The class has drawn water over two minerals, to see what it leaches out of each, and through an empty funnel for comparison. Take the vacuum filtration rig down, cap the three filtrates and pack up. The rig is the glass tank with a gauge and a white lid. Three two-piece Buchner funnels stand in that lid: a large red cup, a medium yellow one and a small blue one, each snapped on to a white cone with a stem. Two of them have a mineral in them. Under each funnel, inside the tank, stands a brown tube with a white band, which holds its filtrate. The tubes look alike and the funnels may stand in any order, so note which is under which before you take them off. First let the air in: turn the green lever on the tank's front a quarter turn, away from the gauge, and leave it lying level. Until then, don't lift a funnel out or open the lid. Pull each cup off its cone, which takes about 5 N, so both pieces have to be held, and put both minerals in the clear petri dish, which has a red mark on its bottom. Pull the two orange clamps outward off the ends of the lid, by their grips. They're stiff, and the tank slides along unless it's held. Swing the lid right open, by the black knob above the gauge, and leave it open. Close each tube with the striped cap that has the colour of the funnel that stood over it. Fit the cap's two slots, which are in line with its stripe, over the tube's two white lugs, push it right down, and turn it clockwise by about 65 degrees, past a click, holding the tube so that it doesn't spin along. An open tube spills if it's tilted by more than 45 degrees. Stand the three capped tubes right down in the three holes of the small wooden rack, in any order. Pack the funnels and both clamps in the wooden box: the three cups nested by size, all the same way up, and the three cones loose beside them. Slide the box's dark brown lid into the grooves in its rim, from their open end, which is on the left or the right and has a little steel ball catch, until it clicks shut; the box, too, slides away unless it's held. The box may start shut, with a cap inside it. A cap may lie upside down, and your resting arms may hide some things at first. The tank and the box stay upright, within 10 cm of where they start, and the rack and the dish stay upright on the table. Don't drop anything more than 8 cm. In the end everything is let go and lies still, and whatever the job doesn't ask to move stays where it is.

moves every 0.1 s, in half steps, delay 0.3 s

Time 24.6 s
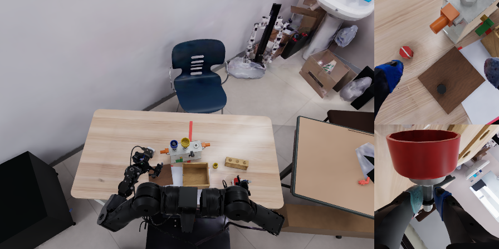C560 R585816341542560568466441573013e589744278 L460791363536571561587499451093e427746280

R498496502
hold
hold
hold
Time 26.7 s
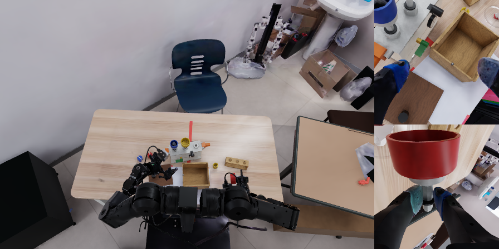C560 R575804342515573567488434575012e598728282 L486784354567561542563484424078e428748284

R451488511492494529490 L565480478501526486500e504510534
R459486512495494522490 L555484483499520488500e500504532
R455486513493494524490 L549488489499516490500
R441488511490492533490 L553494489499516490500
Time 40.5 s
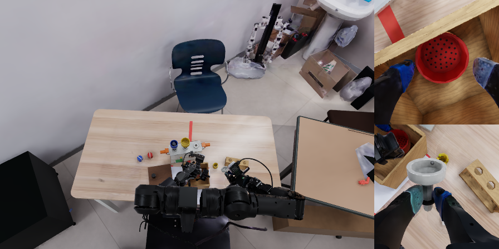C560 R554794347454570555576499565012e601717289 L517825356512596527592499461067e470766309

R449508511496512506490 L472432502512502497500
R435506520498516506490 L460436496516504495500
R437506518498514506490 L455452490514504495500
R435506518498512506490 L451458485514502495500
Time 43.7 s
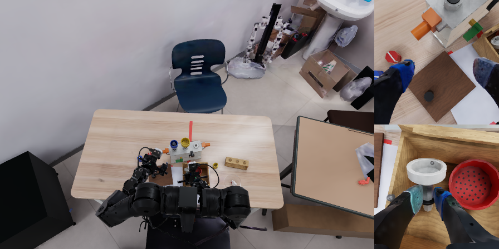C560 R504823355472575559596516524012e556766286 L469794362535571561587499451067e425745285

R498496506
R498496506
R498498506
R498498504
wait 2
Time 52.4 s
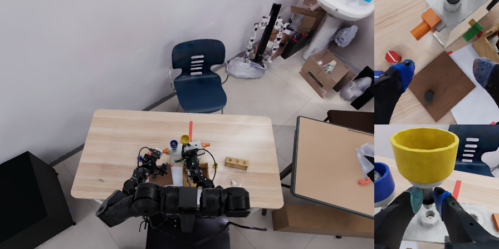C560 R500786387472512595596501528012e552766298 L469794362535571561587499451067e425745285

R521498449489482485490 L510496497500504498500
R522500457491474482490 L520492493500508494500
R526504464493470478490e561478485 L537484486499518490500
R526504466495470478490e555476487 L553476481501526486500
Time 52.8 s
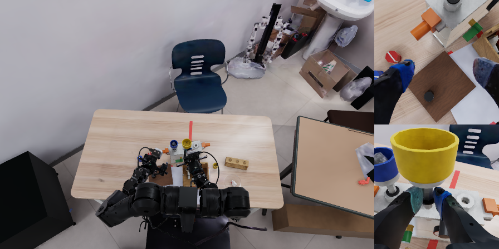C560 R503786379469521593595497532012e559765293 L469794362535571561587499451067e425745285

R530506468495472478490 L563470478501530482500
R532506470495470478490 L569470476501530480500
R517502483495482488490 L543478488503518488500
R519502485495482488490 L545478485501520488500
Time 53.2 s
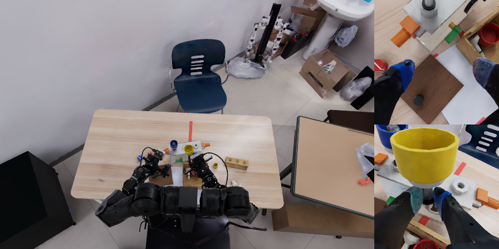C560 R508787371455532583585485551012e571761291 L476791359548569555580493440067e425745285

R521502477495474484490 L559472479501528484500
R521502487497484486490 L543478486501520488500
R517498487497484486490 L543478486501518488500
R519500477495474484490 L559474477501526484500
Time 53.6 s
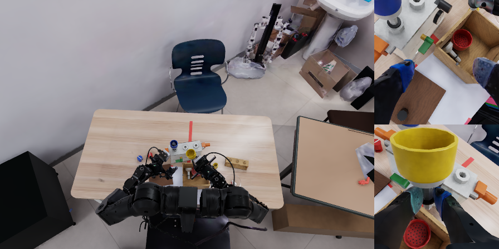C560 R512789365446541573572479566012e580756291 L486787355563563546567486428067e425745287

R521500487499482486490 L545480483501520488500
R519500487497482486490 L545478487501518488500
R519500479495476486490 L551476483501522486500
R521502487497482488490 L543480486501520488500
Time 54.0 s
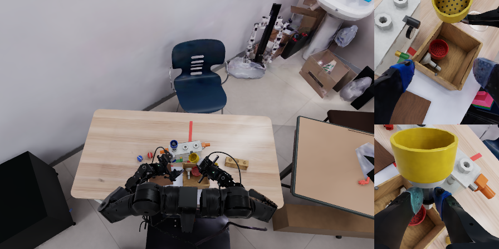C560 R516791361441550564560473576012e586750292 L495783351574557535554480418067e426747290

R517502487497484488490 L536488492500514492500
R515500483497480488490 L536492494500512492500
R519500485497482486490 L538492492500512492500
R510498491500490492490 L522496497500506496500e501500518
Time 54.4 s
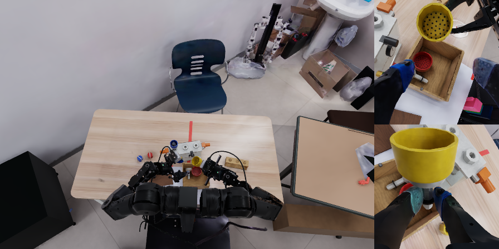C560 R520792357439557555546470583012e590745292 L503780348582551525541477412067e428750293

R506498492500490494490 L514498499502504498500e497496516
R509502489498486492490 L508500504
R512502491498488492490 L508500504
R512500493498490492490 L508500504500500498500
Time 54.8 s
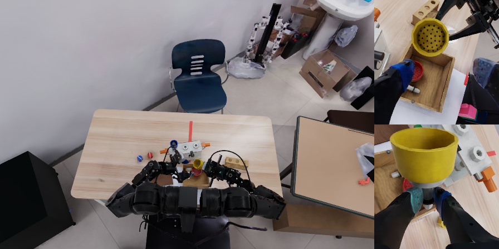C560 R523792354438563547536469588012e593741293 L509779347586547519534475409067e430752295

R508500492498490494490 L508500502
R508498494500490494490 L504502502
R510500491500490492490 L504500502e493492512
R506500496500494496490 Le491490513
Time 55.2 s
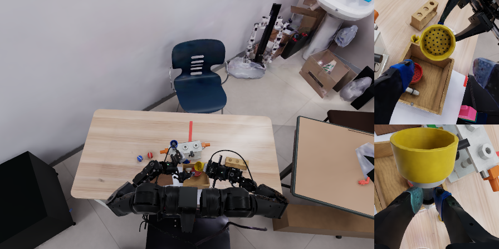C560 R525793351438567541527469591012e594739294 L510779347586547519534474409067e430752297

L498500504
L498498504
hold
hold
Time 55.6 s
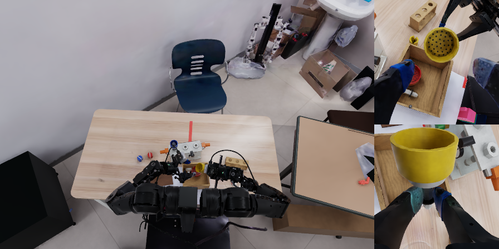C560 R527793350439570538522469592012e595738294 L511779347587546518533474409067e430752298

L510506503
L520512505500500502500
L526516505
L524514503
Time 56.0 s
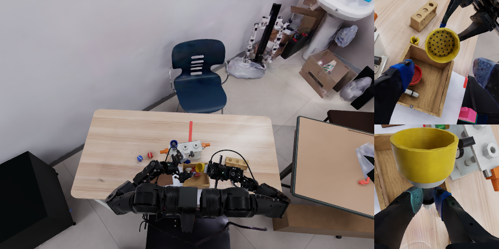C560 R527793350439569538521468592012e595738294 L511779347587546519533474409067e430752298

L520514503
L516512503
L514510503
L510506501
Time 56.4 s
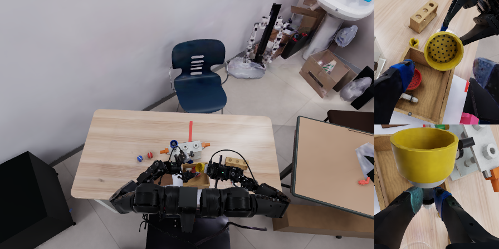C560 R526793350438569538521468593012e595738294 L515782348586547519534474409067e433754300

L510506501
L512508503
L510508503
L508506502
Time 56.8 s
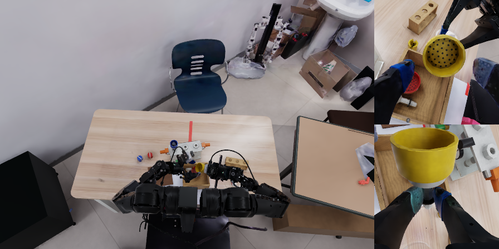C560 R526793350438569538521468593012e595738294 L518783348586547519534474409067e435756300

L504504502
L502502500502502502469e496496508
L500502500502500502469e494496508
L500502500502500502481
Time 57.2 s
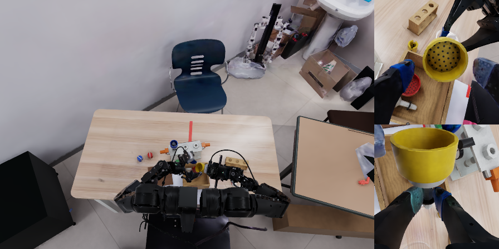C560 R526793350438569538521468593012e595738294 L520784349586547519534474409067e436757301

L498502500500500502487
L500500502500500502487
L500500502500500502487
hold
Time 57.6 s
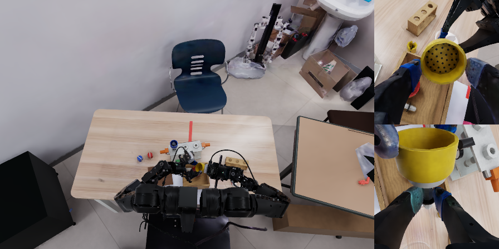C560 R526793350439569538521468593012e595738294 L520784348587546518533474409050e436757302

hold
hold
hold
R502502500 L496498500
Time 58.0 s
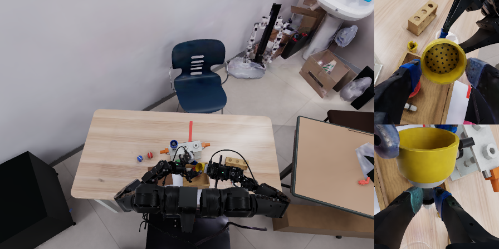C560 R526793350439569538521468592012e595738294 L520784349586547518533475409050e436757302

R504504502 L494494498
R508508502 L490492499
R512512501 L488492499
R516514503 L486490499
R520518503500502492490 L490494499
R526522505499502490490 L492494500
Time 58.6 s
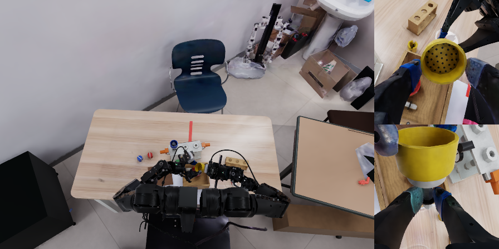C560 R525793350436567537521469593012e595738294 L519783348586547518533475409050e435756302

R518514501 L492494498
R508508498 L498492496
R506506498 L502494494
R504504498 L504496494
